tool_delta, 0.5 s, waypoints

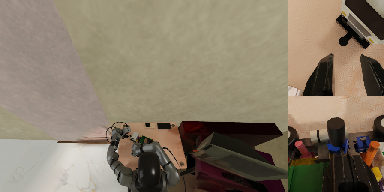R -15 1074 321, 14 90 40, -88 -7 47, 3. L -131 1067 406, 46 87 17, 35 0 -94, 28. Camera 1145, 2 77 64, 100 -2 0

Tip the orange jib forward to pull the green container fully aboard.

R501501482499499499537 L499500500500500500501
